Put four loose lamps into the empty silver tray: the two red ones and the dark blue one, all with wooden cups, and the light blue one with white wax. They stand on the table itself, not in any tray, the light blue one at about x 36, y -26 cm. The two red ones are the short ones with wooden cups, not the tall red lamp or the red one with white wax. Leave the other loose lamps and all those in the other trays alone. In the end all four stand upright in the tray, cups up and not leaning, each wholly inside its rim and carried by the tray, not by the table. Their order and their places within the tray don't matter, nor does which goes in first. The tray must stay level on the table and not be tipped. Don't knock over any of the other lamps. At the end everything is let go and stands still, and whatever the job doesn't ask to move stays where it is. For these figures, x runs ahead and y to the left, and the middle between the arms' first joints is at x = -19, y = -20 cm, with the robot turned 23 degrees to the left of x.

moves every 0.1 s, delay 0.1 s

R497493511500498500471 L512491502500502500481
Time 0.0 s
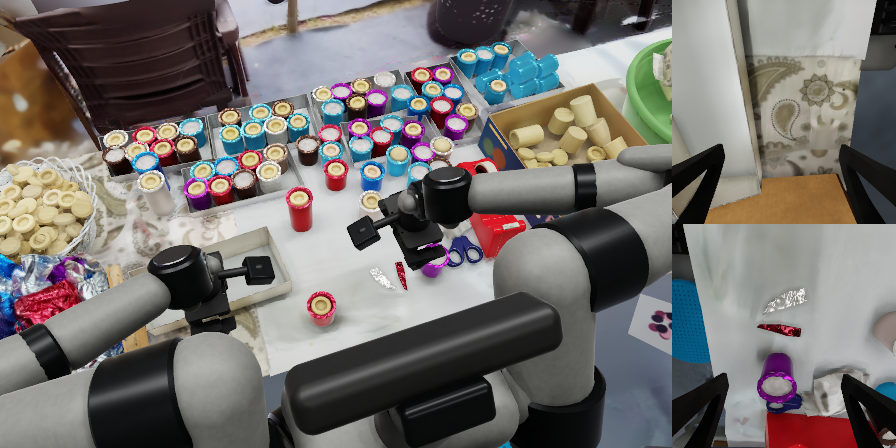C558 R534699360499600501466499594089e604612327 L452702330503600497530497405089e414614265

R495485523500497500471 L522481505501505501480
R494484525501497500482 L527479506501506500489
R493488525501496500500 L526483507501506500500
R492494524499494500500e490493508 L526488506501506501500e507490521
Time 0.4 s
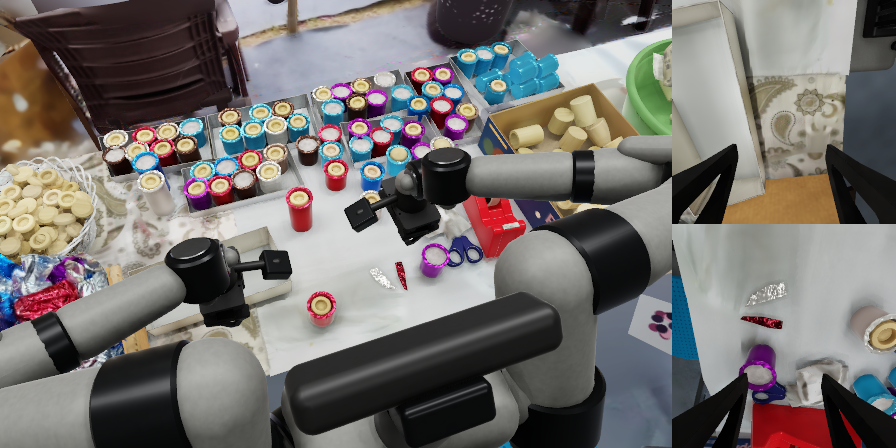C558 R532695367499600501464499593058e602611329 L460696331503600497525497403068e415613269

R492496533500493500500e487497511 L533493507501509501500e510492528
R490496535501492500500 L534495512503510501500
R488498536501492500500 L535498513503509501500
R493501522500494500500 L523501506501506500500
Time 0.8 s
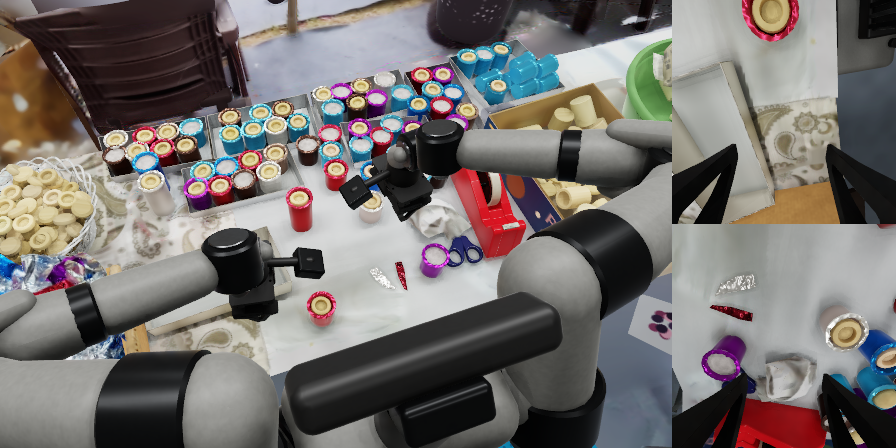C558 R530694380499600500456499590058e598611333 L473694332502600497513497401068e418612279

R493501522499494500500 L524501507501506500500
R492501528499492499500 L527502508502507501500e514500529
R491501539501492499500 L538502508501509501500e520501536
R492501522500494500500 L525499507502506501500
